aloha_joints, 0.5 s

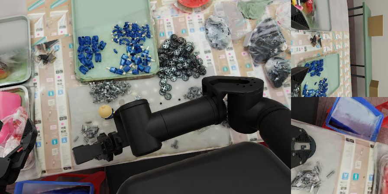R joints -46 -7 91 -106 -37 65 5, 182 210 26, -8 50 -86, 99 16 0, 15. L joints 0 115 -83 -135 48 -57 38, 292 360 269, 91 -16 -37, -17 -98 0, 78. Camera 157 35 853, 22 -4 -97, -20 -98 0
[-0.005, 2.001, -1.449, -2.353, 0.844, -0.988, 0.666, 0.72, -0.803, -0.126, 1.588, -1.849, -0.652, 1.132, 0.087, 0.14]

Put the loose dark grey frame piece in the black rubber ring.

[-0.005, 2.001, -1.449, -2.353, 0.844, -0.988, 0.666, 0.73, -0.792, -0.115, 1.597, -1.834, -0.643, 1.123, 0.085, 0.00]
